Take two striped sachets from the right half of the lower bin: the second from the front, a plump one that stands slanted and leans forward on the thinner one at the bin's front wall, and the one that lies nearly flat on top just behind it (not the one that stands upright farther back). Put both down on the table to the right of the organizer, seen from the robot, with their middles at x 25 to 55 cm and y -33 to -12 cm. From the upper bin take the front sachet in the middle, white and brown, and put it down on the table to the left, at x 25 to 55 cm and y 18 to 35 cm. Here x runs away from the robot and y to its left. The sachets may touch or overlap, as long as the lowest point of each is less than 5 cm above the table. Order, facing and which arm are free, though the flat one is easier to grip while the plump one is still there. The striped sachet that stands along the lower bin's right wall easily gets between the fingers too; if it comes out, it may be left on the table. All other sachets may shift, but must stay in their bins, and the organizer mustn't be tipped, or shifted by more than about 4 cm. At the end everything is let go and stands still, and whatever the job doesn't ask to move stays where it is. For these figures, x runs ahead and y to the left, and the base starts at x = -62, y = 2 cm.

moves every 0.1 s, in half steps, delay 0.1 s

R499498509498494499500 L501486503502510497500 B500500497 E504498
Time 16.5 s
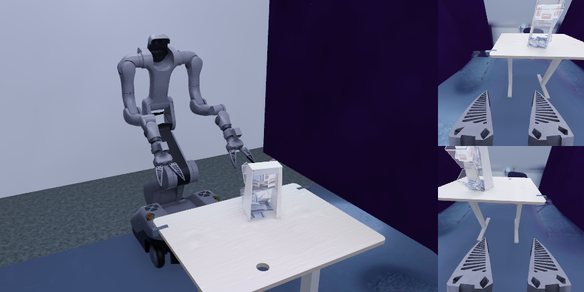C520 R442714709539566435414501450119e378655841 L541713763538563433413499451119e479655898 E500527

R498494520497490498500 L503472506506520494500
R494492534496484495500 L509454512510530487486
R497490545496478495500 L513440514510538483486
R490490545496478495500 L518436517511542481484
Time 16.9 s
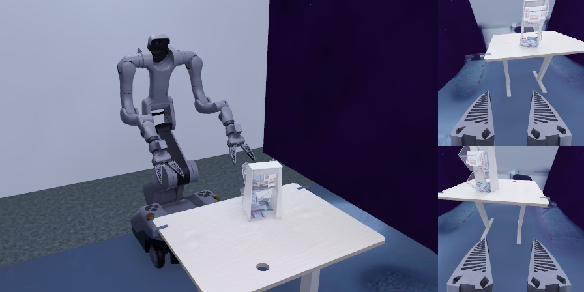C520 R442712714546563437418502442119e371656843 L540706764529565430406506466107e489651901 E500527

R490490545494478494500 L518436520513542482491
R487490543494478494500 L519434518513542482486
R487490543493478496500 L521432519511542481491
R487488543493478496500 L520430516511542481486
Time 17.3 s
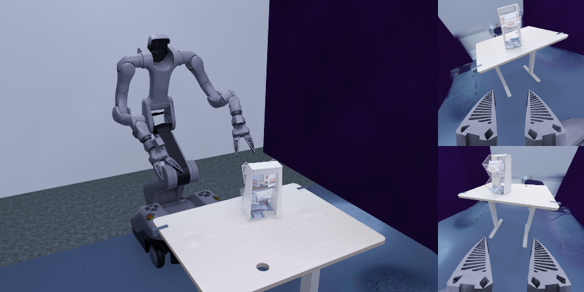C520 R441710724560558444430503428119e357657847 L542693768513569428402520501085e511637908 E500527

R487488543496478495500 L519432515511542481490
R487488543496478495500 L521430516511542481486
R489488542494478494500 L522432517511540481491
R488488544494478494500 L521430516511540481486
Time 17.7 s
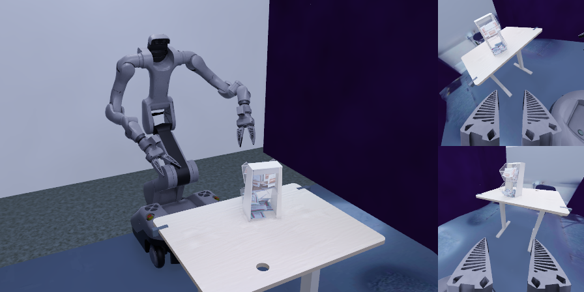C520 R440706733570553453443503418119e346656850 L543680771500574432410530533065e525619910 E500527

R488490544493478496500 L519430515510542483490
R488492544493480496500 L524428514511542481486
R487492543496480495500 L527428513511540481491
R489494535498482496500 L525422512508540482486
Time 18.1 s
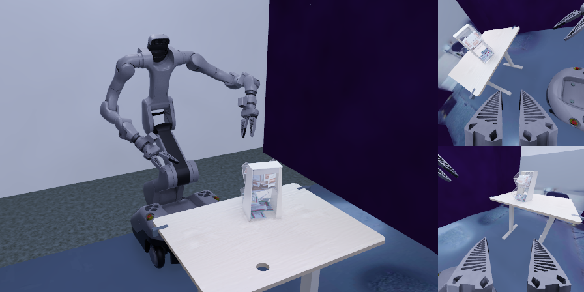C520 R438704742579549462456501410119e338654852 L544669775488580441428534561045e532603907 E500527

R490494525497486498500 L524422511508540482491e522418474
R493496512498494499500 L521426512508542482486e519418467
R496500502 L527410509507540481491
L520426505505532484491
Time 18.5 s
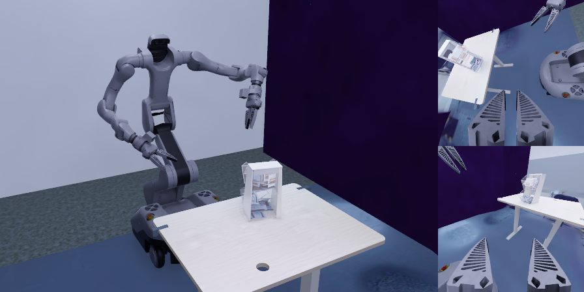C520 R437703745581548466462500408119e335653852 L546659779482586452451534580028e536590902 E500527

L519432499502524489495
L518454497499512495500
L517460491496502495500
L504490498
